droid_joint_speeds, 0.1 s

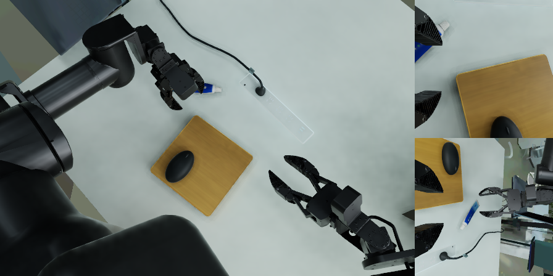R joints -50 -48 87 -95 -37 -8 32, 354 27 214, -3 90 -43, 100 6 5, 45. L joints 14 36 8 -99 -37 -8 -75, 326 346 95, 14 -32 -94, -99 3 -16, 66. Camera 142 43 957, 16 20 -97, 77 -64 0

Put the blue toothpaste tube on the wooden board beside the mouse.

[0.00, 0.00, 0.00, 0.00, 0.00, 0.00, 0.00, 0.58, -0.20, -0.17, 0.12, 0.31, 0.13, 0.33, 0.03, 0.37]
